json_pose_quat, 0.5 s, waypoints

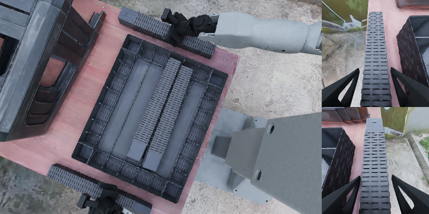R 519 -381 50, 71 -5 -70, -8 -100 0, 77. L 566 340 55, 67 -4 -74, -8 -100 -2, 78. Camera 397 37 967, 4 -11 -99, -95 -32 -1
{"right": {"position": [0.519, -0.381, 0.050], "rotation": [0.014, 0.922, -0.036, 0.384], "gripper": 0.077}, "left": {"position": [0.566, 0.340, 0.055], "rotation": [0.005, 0.933, -0.038, 0.358], "gripper": 0.078}}

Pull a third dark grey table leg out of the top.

{"right": {"position": [0.506, -0.368, 0.118], "rotation": [0.016, 0.909, -0.023, 0.417], "gripper": 0.078}, "left": {"position": [0.567, 0.328, 0.126], "rotation": [0.017, 0.917, -0.060, 0.395]}}
